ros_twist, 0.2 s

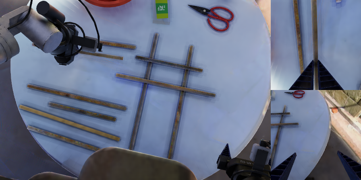R 244 -315 131, 71 0 -71, 1 -100 0, 103. L 453 251 52, 15 -22 -96, -99 -6 -14, 11. Camera 136 -15 1143, 21 5 -98, 21 -98 0

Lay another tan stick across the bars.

right_twist: {linear: {x: 0.000, y: 0.000, z: 0.000}, angular: {x: 0.00, y: 0.00, z: 0.00}}
right_gripper: {position: 0.103}
left_twist: {linear: {x: -0.002, y: -0.133, z: 0.040}, angular: {x: -0.01, y: -0.08, z: -0.04}}
left_gripper: {position: 0.000}
